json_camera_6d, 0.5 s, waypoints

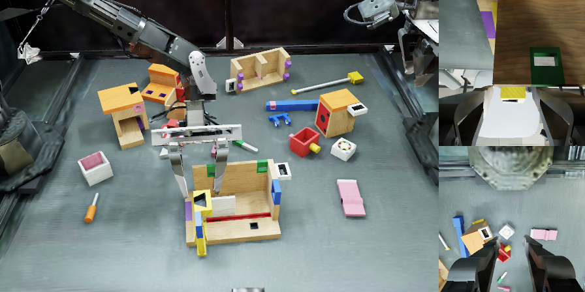R 334 -123 656, 2 71 70, -1 70 -71, 29. L -31 74 640, 8 100 -2, 100 -8 4, 42. Camera 586, -3 -72 -70
{"right": {"position": [0.334, -0.123, 0.656], "rotation": [1.000, -0.010, -0.023, -0.009, 0.700, -0.714], "gripper": 0.029}, "left": {"position": [-0.031, 0.074, 0.640], "rotation": [-0.042, 0.023, 0.999, 0.996, -0.076, 0.044], "gripper": 0.042}}

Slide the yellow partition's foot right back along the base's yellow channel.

{"right": {"position": [0.334, -0.123, 0.656], "rotation": [1.000, -0.009, -0.024, -0.011, 0.701, -0.713], "gripper": 0.029}, "left": {"position": [-0.025, 0.069, 0.636], "rotation": [-0.042, 0.029, 0.999, 0.995, -0.091, 0.045], "gripper": 0.042}}
